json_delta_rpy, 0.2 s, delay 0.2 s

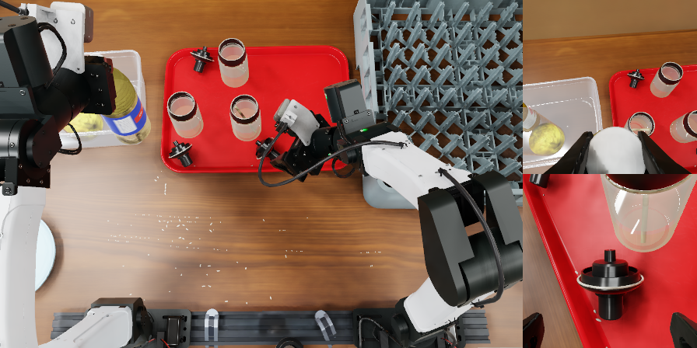R 340 -30 67, 20 67 -72, 88 -44 -16, 79. L 357 244 350, 77 -7 -63, -8 -100 1, 29. Camera 18 5 889, 31 1 -95, -1 -100 -2

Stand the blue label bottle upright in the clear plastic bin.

{"right": {"grip": 0.83}, "left": {"position": {"x": 36.9, "y": 26.7, "z": 0.2}, "rotation": {"roll": 0.2, "pitch": -0.2, "yaw": 2.4}, "grip": 0.00}}
